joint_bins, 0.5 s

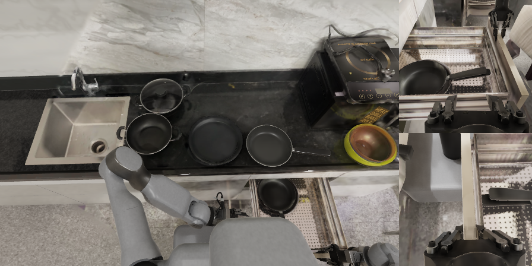R joints -151 38 80 99 -3 36 -56, 36 -479 243, 1 42 -91, 100 0 1, 19. L joints 149 70 -74 -128 -75 1 -18, 178 -157 342, -6 -77 -64, -100 5 4, 51. Camera 74 54 1447, 46 0 -89, -2 -100 -1

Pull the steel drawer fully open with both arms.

130 139 128 129 121 135 126 0 117 117 129 127 127 128 138 151
